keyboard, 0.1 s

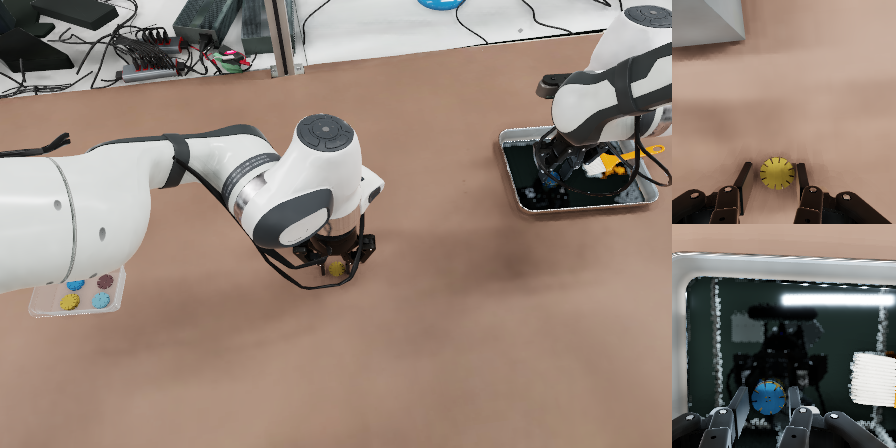R 397 779 581, -3 100 0, 99 3 13, 39. L -34 788 391, -1 100 -1, 100 1 3, 40. Camera 799, -4 85 52, 100 4 0

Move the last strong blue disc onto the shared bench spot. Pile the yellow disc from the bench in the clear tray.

L> d2 w1
